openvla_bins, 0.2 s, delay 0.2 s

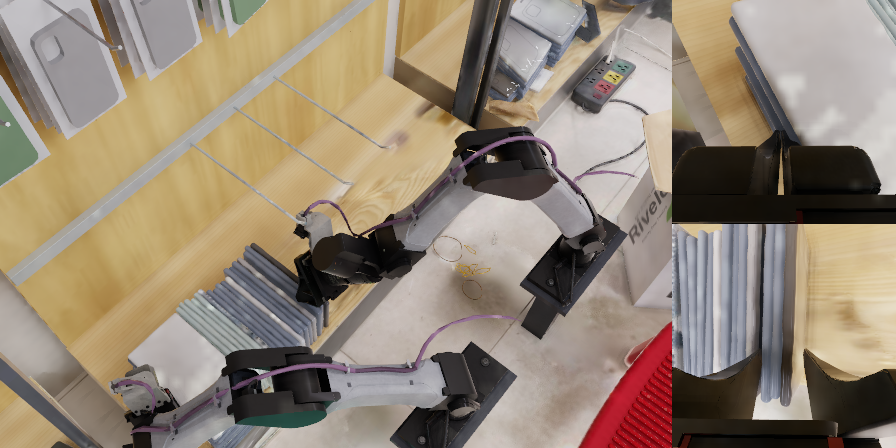R -55 124 1319, -70 11 71, 60 -45 66, 44. L -296 319 1234, -22 -46 86, 92 -40 3, 0. Camera 1274, 0 -54 -84

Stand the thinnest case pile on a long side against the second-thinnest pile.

140 132 119 128 128 129 146 124 131 119 128 128 128 0
